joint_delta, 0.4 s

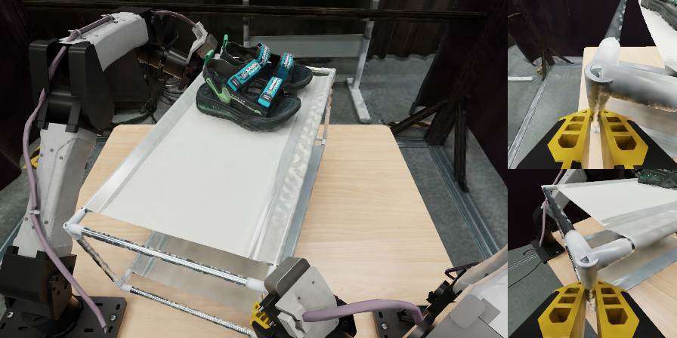R joints 128 75 45 -42 67 69, -30 -29 172, 64 67 -38, 73 -69 2, 7. L joints -9 144 139 -70 62 72, 495 85 163, -1 -89 -46, -100 1 1, 8. Camera -163 -26 548, 69 4 -72, 3 -100 -2

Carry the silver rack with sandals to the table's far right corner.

R502496497511508493493 L501502506499510493492
